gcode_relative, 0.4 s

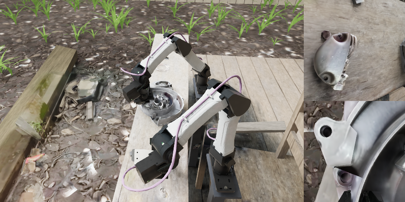R 341 -109 44, 6 -40 -91, -97 -25 5, 9. L 267 339 141, 25 -65 -72, 0 -74 67, 87. Camera 260 964 894, 2 -79 -61, -100 -3 0

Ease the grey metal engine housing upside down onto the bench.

T1 G91 G1 X-26.0 Y45.9 Z1.3 A-0.3 B0.3 C14.9 S0.0
T2 G91 G1 X0.0 Y0.0 Z0.0 A0.1 B0.0 C0.0 S87.2
